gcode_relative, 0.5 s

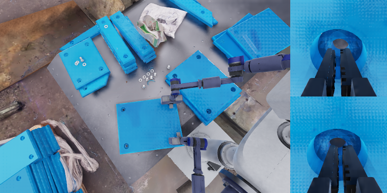R 371 -10 43, -4 1 -100, 63 78 -2, 3. L 130 155 55, 4 6 -100, -65 -76 -7, 4. Camera 326 287 1196, 18 -16 -97, -67 -74 -1

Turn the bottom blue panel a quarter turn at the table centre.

T1 G91 G1 X-4.0 Y1.2 Z-0.2 A-0.3 B0.0 C-1.9 S4.0
T2 G91 G1 X0.8 Y-0.6 Z1.2 A0.0 B-0.3 C-0.5 S5.0
